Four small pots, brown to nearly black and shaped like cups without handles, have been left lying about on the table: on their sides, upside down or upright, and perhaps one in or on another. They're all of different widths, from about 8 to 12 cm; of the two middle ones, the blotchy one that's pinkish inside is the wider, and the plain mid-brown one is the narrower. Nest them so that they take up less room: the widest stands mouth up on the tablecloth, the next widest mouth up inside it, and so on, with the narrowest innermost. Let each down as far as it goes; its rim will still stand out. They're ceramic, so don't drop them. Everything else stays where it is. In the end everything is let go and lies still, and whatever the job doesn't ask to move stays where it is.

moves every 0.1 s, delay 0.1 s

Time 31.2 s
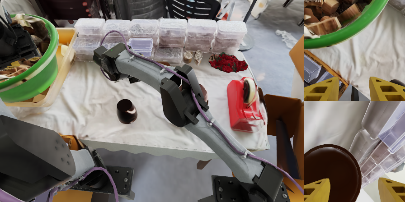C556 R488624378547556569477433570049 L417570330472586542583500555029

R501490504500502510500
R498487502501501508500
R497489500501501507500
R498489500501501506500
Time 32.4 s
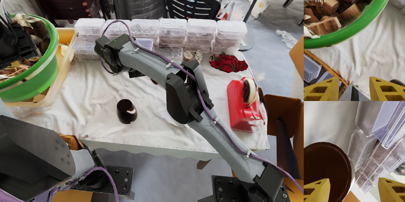C556 R488620379542560568485431571049 L417570330472586542583500555029

R500505500
R499504500
R499504500
R499503500
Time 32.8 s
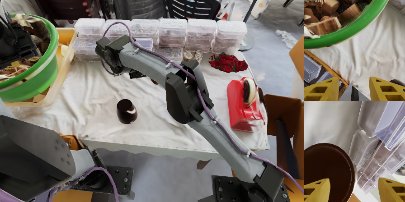C556 R488621379542560568485431571049 L417570330472586542583500555029

R500503500
R500502500
R499501509503495501500
R500499519506490503500
R509501522505492503500
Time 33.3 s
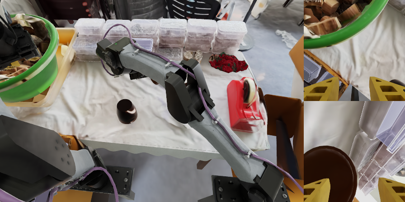C556 R490626379542561567479434572049 L417570330472586542583500555029

R512492528506495505500
R509487527506499506500
R509491517504500504500
R503493508502499503460
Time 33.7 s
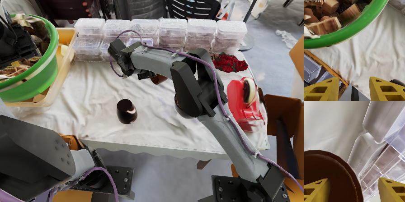C556 R495627386540560570480432570049 L417570330472586542583500555029

R498493502501498502460
R496490501502499502469
R497491501502499502484
R497490501502500502484
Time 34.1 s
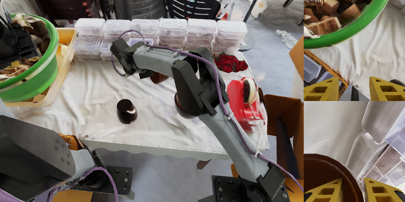C556 R496628387539560570479432570017 L417570330472586542583500555029

R497490500502500502484
R497482500
R498473499501500502490
R501459496499500506490
R504446493498501508490
R505446493499501508490
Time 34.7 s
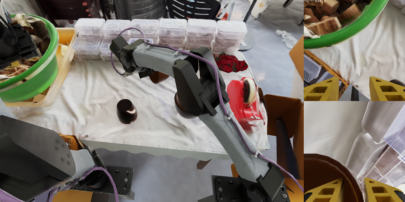C556 R495626386537563568479434572017 L417570330472586542583500555029

R511441491499502511490
R516444487497503514490
R519449486495503514490
R521452483493503517490
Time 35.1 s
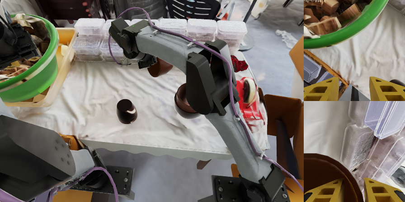C556 R496611383530569566487435575017 L417570330472586542583500555029

R521455480492502519490
R516463482493502517490
R518466478492501519490 L511506500497500498509
R518471475490501521490 L522512500494500497509
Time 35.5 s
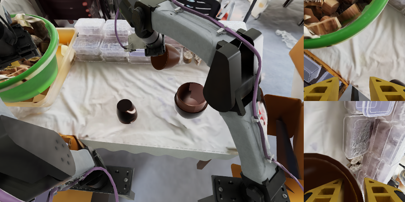C556 R503598379518578560500439579017 L417570330472586542583500555031

R519478473489501522490 L533519500491499495524
R519479476490501523490 L537524498489498494520
R513484480492501520490 L531522495489495495511
R509488481492500520490 L529523494489494495519
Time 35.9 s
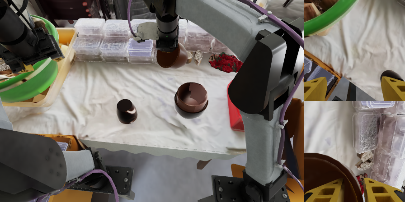C556 R510591372503586551512449585017 L428575331478590537586501551056

R507491482492500520490 L530524494488493495519
R507493482492500520488 L532525495488494495510
R508491483493501521488 L532526495488494495517
R508489484494501522488 L532527494488493495517
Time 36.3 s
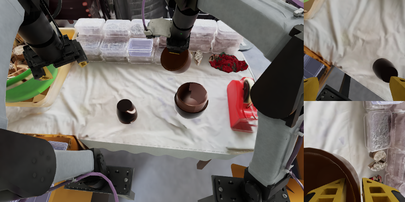C556 R516590366490590543521460589013 L439582331483595526586501551078

R506489485494500522490 L530527494489493496510
R505490486494500523490 L530529495489494496500
R504492486494499523490 L529531495490494496500
R503494485494499523490 L529531496491494496500
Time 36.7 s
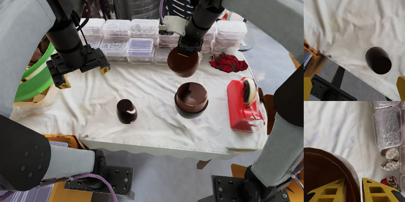C556 R522589361476590536529471591013 L450591330488598514586504551091

R502495484494499523490 L529532498492495496500
R501495484495498524490 L529533500493495495500
R501495485495498524490 L528533501493495495500
R501496486495498523490 L526533500493496495500
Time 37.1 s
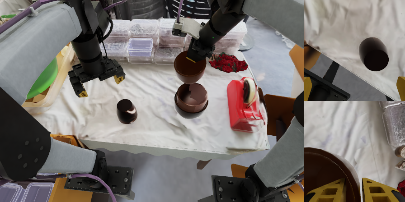C556 R528591355461588529536485592013 L458602329491599504585506552091

R499495488496497522490 L523530501495496496500
R497495488497496520490 L520526500496497496500
R495494489498496518490 L517521499496497497500
R493492492499496515490 L512514499497497497500
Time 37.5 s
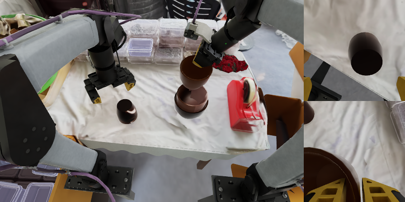C556 R532593352449583525539496592013 L465611330494600499585506553091

R492491494500497514490 L510512499497497498500
R493492495500497513490 L508511497497498499500
R494493494499497512490 L508512496497499499500
R495493494499497511490 L507512495496499499500
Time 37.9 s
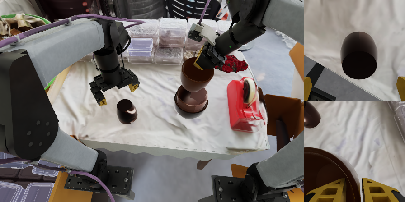C556 R532594350443579523539501592013 L468615331496600498584504554091

R495493494499497511490 L507511495496499499500
R495493493499498511490 L507510496496499499500
R495493493499498511490 L507510495496499499500
R494492495499498510490 L505508495497499500500
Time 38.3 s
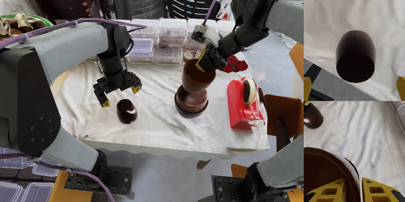C556 R534595349440577522539504592013 L469618331497600496584504554091

R493491496500497509490 L503505494497499500500
R492491497500498508490 L502503494497499500500
R492491497500498508490 L501502494497499500500
R492492497500498507490 L501502494497499500500
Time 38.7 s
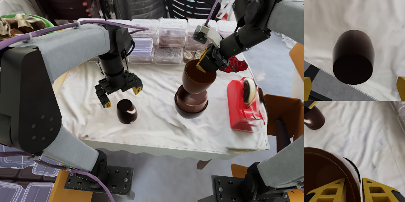C556 R534595348439576522538504592013 L470619331498600496584504554091

R492491497499498507490 L501502494497499501500
R493492498500498507490 L501502494497499501500
R495493498500499505490 L500502495
R497495499500499503490 L499501496
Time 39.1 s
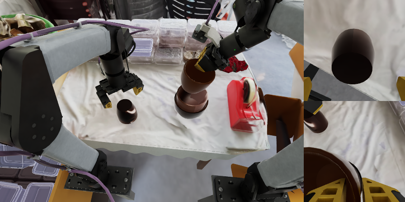C556 R532594348435573521537506593013 L471619331498600495584504554091

R498497499 L499500497
L499500498
hold
hold
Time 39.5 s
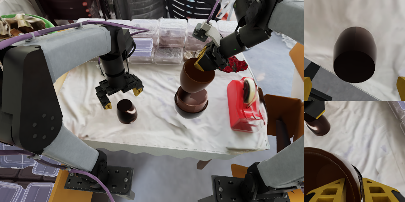C556 R532593348433572521536507593013 L470619330497600493583506555091

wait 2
R502506499496501494490
R503511498493501489490
R504515498491501485490
R504521498489501483490
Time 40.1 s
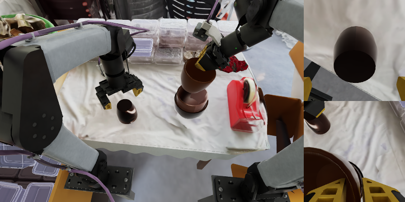C556 R532592347436574520537507593013 L470619330497600493583506555091

R503527499488501482490
R504528499488502482490
R504534502492502487490 L502509504503500498500
R504540503495502491490 L504518508505501496500
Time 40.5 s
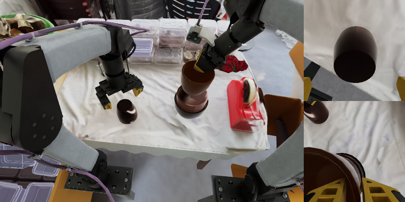C556 R532595347445583514537508593013 L470619330497600493583506555091

R504546502496502494490 L504526509506501496500
R504549501496502495490 L505527511508501496500
R503543503497502495490 L504522508507501497500
R502537504498501495490 L502517505505501498500
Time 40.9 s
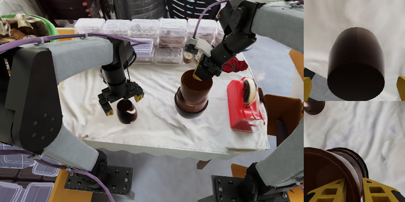C556 R532605346448585512537510592013 L471628328499600494583505555091

R502530504498501496490 L503507507504501498500
R502527502497501496490 L503502508504501498500
R502524500496501496526 L503499508504501498460
R502521500496501496526 L503499506503501499460
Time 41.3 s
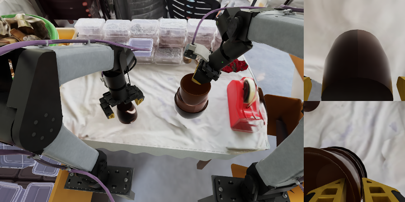C556 R532609347448584513537509592015 L471631328499600495584503555082

R502520499496501496521 L502499505502501499460
R502520498495501496500 L501499504502501499460
R502520497495501496500 L501499504502501499460
R502521497494501495500 L501499504502501499460
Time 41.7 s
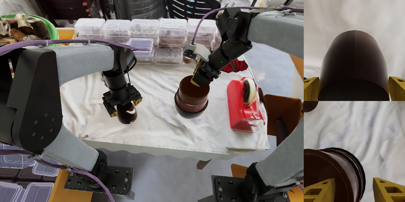C556 R532609347448584514538508592037 L471631329500600496584503555071

R502511497495501496500 L501491504
R502499499497500496500 L501484503
R503480500499501498500 L502469504503498498490
R502466503 L503455505505497497490
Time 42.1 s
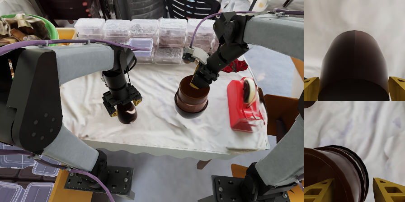C556 R532612347450586511538511592037 L471631329500600495584503554071

R500460504497503500500 L504439506509495493490
R499461501493505502500 L504431503512492490490
R497471496487508503500 L504433500512490488490
R496480492483510505500 L505438498512490487490
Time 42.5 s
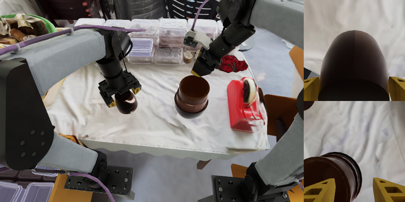C556 R532599350449585513541510591037 L472615332506600506582492556071

R496486490483510506500 L506450497510491488490
R494484491482512507500 L507451498511491486490
R493481493480514508500 L509448501514491484490
R494484495484511507500 L507457503512492486490
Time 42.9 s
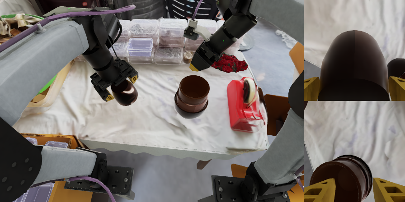C556 R530594349445584505550527582037 L473601331517597517575476561071

R494484495483513508500 L509455504515492484490
R493485493481514509500 L510454505516492482490
R492482496479516510500 L512452507519492480490
R492481497478517511500 L514449510522493478490
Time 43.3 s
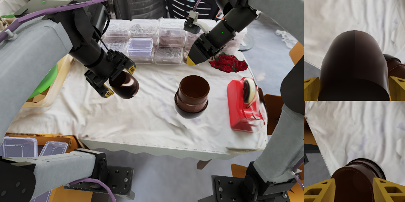C556 R527591349441581500556541572037 L474593330526593526568463563071

R492482497477518511500 L516451512524494476490
R493483496476519511500 L516456513524495476490
R493483497476519511500 L516463513523496475490
R493483498476519511500 L517465513523498475490
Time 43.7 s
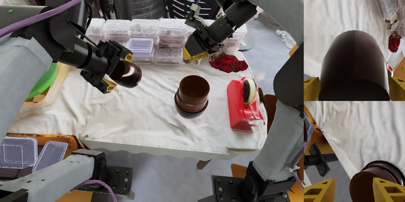C556 R525587349433574495562559553037 L477583330540581544555441559071

R493484499476519512500 L518465515525499475490
R492484499476519512500 L519463516527501475490
R492485500477519512500 L519462516529502475490
R492485500477519512500 L518460517530504475490
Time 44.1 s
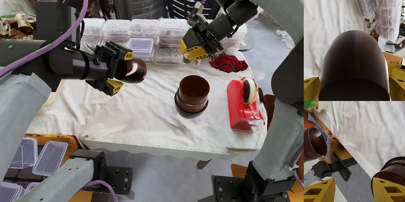C556 R522584349425566493563573527037 L480582331552565556539424552071

R492487501477519512500 L518460517531505476490
R493486501478519512500 L518458516532507476490
R493483502479519512500 L519457514534508477490
R493479501481519512500 L518455513535510478490
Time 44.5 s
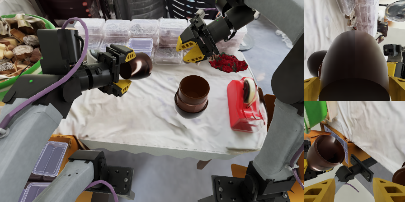C556 R519584349419557491558581496037 L483583334564544564523411539071

R494474501483518512500 L518452511537511480490
R494473501486517511500 L517450509538512481490
R496476502491513509500 L513449506534510486490
R497480501493510507500 L512450503532509488490
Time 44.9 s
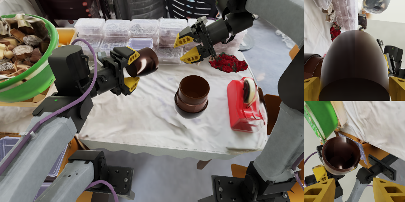C556 R517582349413549495548582469037 L488585338573521565508403522071

R497482501495508506500 L511450501532509489490
R498483500495507506500 L511456500531509490490
R499484499498505505500 L510461499529510491490
R500483499501503504500 L510460497530510491490
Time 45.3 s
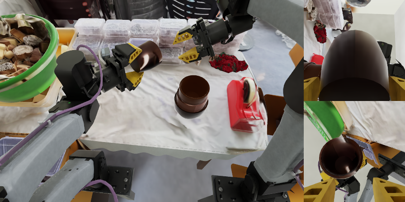C556 R516581350411545498542580457037 L490583341578505562500400508071

R500484498503502503500 L508458494528508493490
R501486498504501502500 L505458490524505495490
R501486497505500502500 L503458488521503497490
R502486497505500502500 L502463490518502497490
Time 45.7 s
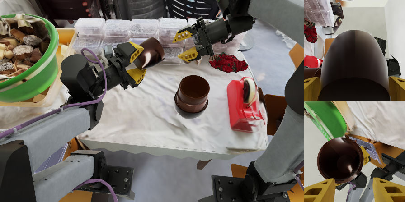C556 R516580350410544499540580455037 L491580342581494558495400497071

R501488497505500501500 L502468491515502498490
R500492498503500501500 L502471492514502498490
R500497500 L501474493512501498490
R500502501 L501478495511501499490
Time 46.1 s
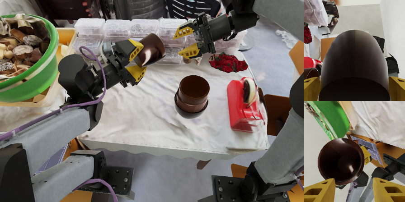C556 R516576349409543501538583459037 L492577340582490556494401490071

R501503501 L500484497508500499490
R501503501 L500490500505500500490
R501503501 L500493501
R501503501 L500496502
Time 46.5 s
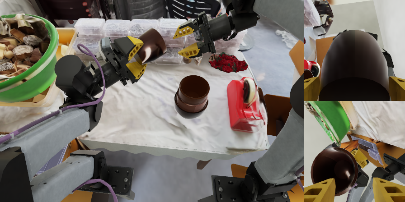C556 R516576349409542501538583459037 L492573339583486554493402484071

R500503501 L500497502
R501503501
R500503501
R500503501 L500502501
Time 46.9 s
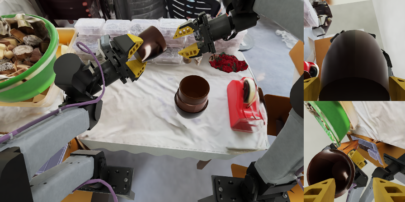C556 R516576349409542501538583459037 L492572339583485554493402483071

R500503501 L499502501
R500503501 L499502501
R500503501 L499502501
R500502501 L500502501
R500502501 L500502501
hold
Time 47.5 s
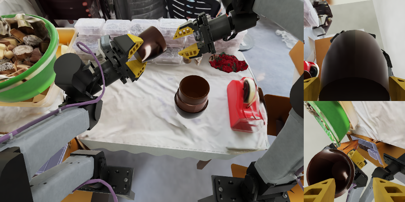C556 R516577349410543501538582458037 L492572340583485554493402483071

hold
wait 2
R492497500502501501500
R484494500503502503500
R480495497503502502500
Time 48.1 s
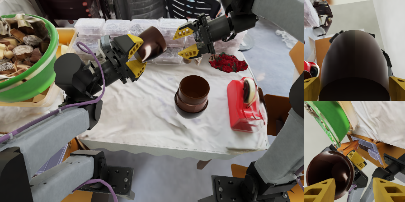C556 R515579350409542501537581455037 L492572340583485554494402483071

R477490494506501501500
R478486493508500501500
R482487495508501500500
R487489497507501500500
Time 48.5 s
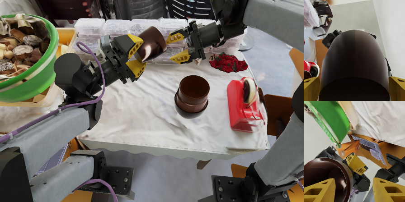C556 R509581348409541501536581454037 L492572340583485554494402483071

R490491497506501499500
R491491496506501499500
R491492494505500499500
R491492493505499500500
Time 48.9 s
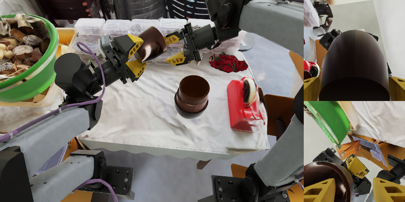C556 R507582348409541501536581454037 L492573340583486554494402483071

R491492493505499500500
R493491494505499500500
R495490495506499500500
R495489495506499499500
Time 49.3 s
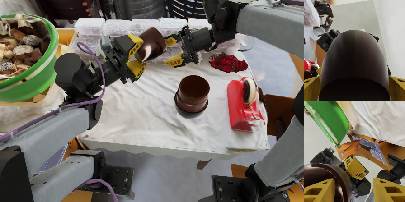C556 R505583347409541500536581453037 L492573340583486555494402484071

R496489495506499499500
R496489495506500499500
R496489495506500499500
R497490495505500500500
